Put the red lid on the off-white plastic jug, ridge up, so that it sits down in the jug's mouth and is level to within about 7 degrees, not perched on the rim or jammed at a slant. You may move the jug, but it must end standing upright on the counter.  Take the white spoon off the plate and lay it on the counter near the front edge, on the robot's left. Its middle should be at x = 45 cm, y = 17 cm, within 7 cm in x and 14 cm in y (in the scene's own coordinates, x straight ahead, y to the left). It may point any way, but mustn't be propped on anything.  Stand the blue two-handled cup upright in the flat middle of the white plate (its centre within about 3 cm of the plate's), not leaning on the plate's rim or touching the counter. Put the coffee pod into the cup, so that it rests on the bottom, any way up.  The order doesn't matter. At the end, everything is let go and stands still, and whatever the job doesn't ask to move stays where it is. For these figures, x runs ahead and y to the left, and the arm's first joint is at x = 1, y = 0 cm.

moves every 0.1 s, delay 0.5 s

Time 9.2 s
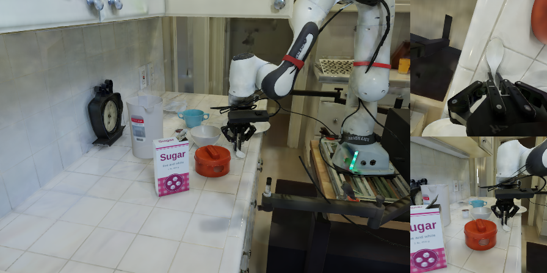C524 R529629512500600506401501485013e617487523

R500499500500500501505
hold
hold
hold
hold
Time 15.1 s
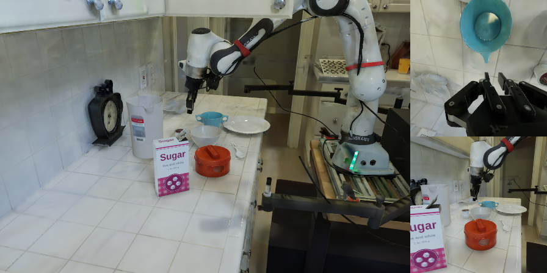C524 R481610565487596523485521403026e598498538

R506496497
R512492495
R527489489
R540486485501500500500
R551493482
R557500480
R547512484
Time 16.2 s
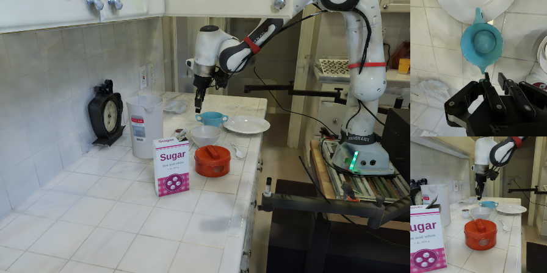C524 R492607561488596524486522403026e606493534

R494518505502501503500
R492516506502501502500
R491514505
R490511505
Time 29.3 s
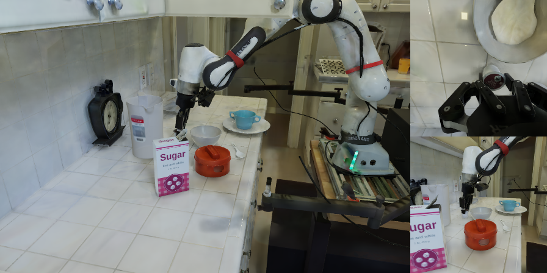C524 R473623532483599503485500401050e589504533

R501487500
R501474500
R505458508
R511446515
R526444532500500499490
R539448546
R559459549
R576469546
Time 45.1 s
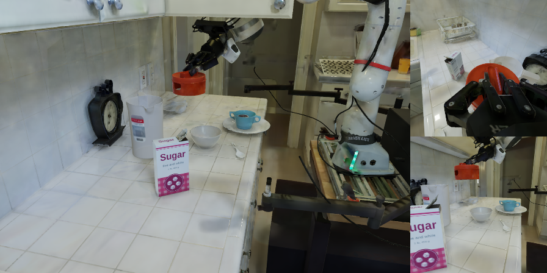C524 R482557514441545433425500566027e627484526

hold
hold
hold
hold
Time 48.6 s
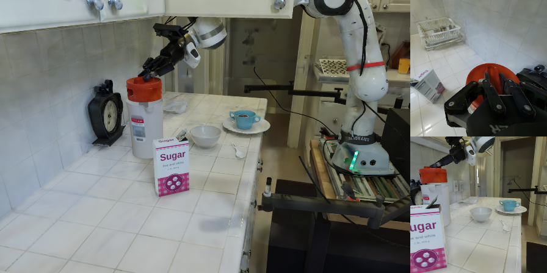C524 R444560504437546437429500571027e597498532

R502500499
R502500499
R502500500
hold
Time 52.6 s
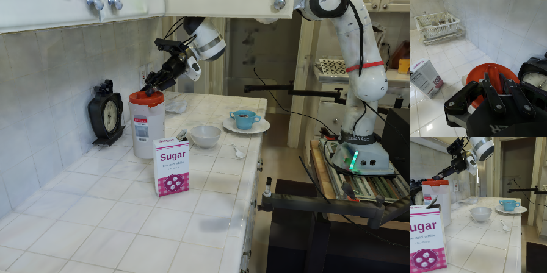C524 R445573504438547437429502571027e594500533

R499504501
R499504501
R499504501
R499504502
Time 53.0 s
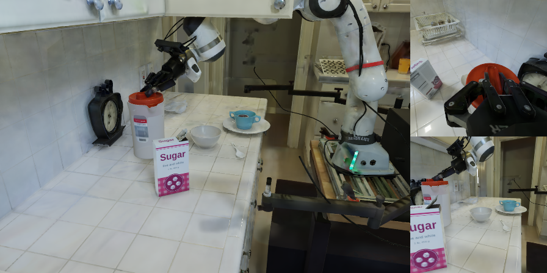C524 R445573504437546437430501571027e594500533

R499504502500500500517
R499504502500500499517
R499504502500500499517
R500504501500500499511
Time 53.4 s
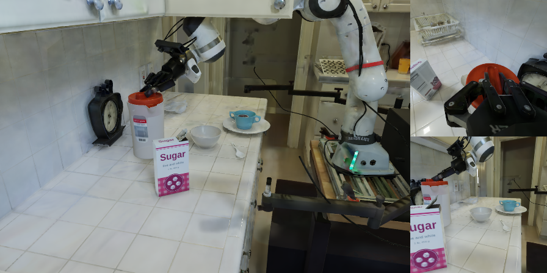C524 R445574504436545438430500572027e594501533

hold
R500500500
hold
hold
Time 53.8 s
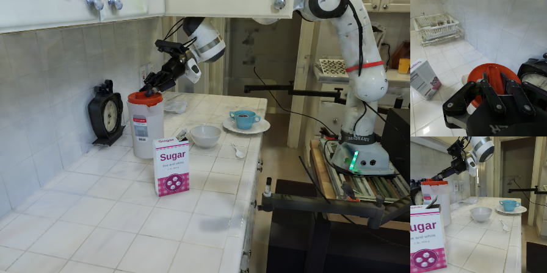C524 R444574504436545438430500572038e594501533

hold
R500491500
R500481500
R507474504
R514468506
R533468515
R553472521
R570478527499499498516
R581481530499499499516
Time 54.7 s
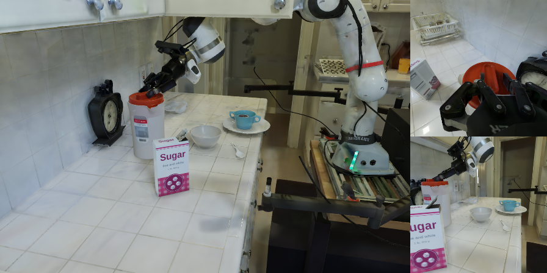C524 R444574505436545438431500572044e594501533

R577482525499499499540
R569483518499499500531
R555484509498498500527
R543485503498498500521
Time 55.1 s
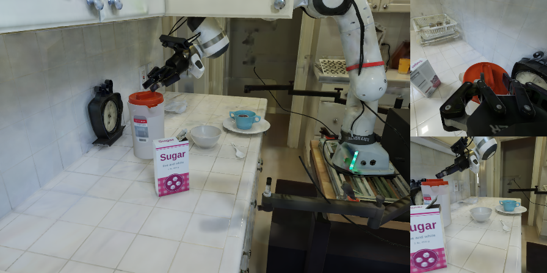C524 R449570510435545439431499573045e599497533

R530486499498498500511
R520486496
R514485495497498501500
R510485494497498501500
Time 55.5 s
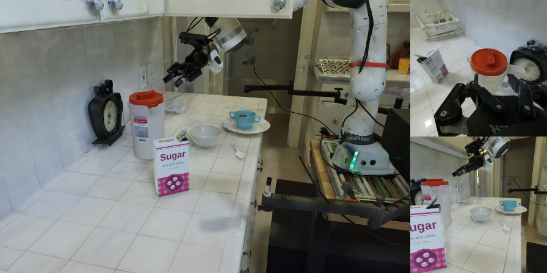C524 R466568521435546440432499573071e612490532

R509485495497498501500
R508487497
R506490498
R503495498
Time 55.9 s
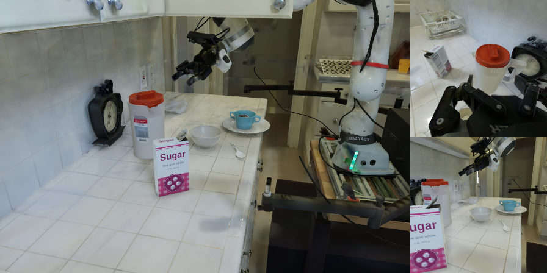C524 R473568522435547440432499573087e617487530

R501499498
R499501498
R498502499
R498502499
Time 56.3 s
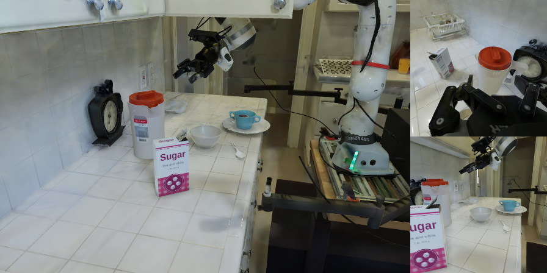C524 R475565521436545438430500572087e619487530

R497501500
R497501500
R497501501
R497501501
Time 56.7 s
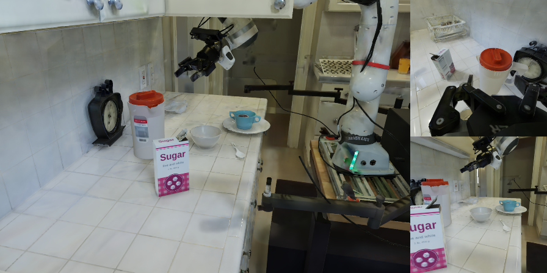C524 R476564521436545438430500572087e621486529

R497501501
R497501501
R497501501
R497501501
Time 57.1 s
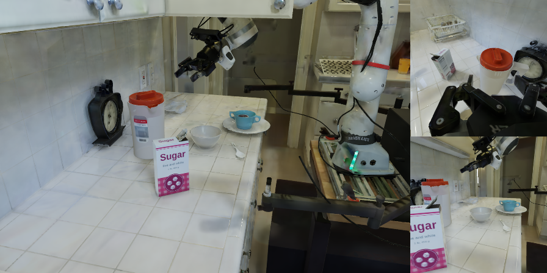C524 R476564521436545437430501572087e620486529

R497501501
R497500501
R498500501
R498499501
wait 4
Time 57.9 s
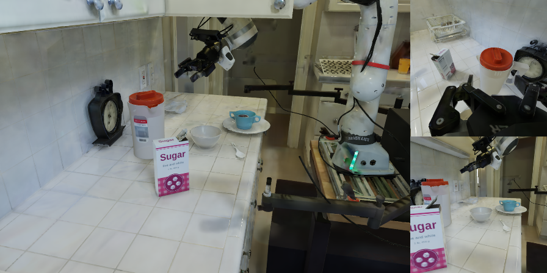C524 R476565521436545437430501572087e620486529

hold
hold
hold
hold
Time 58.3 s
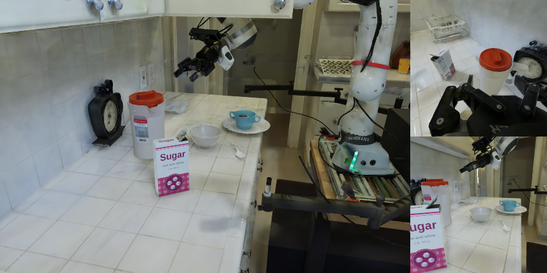C524 R475564521436545437430501572087e620486529

hold
hold
hold
hold
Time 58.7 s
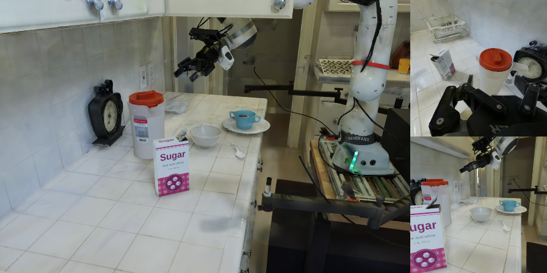C524 R475564521436545437430501572087e620486529

hold
hold
hold
hold
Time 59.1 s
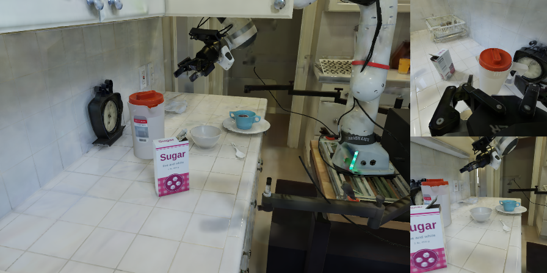C524 R475564521436545438430501572087e620486529

done
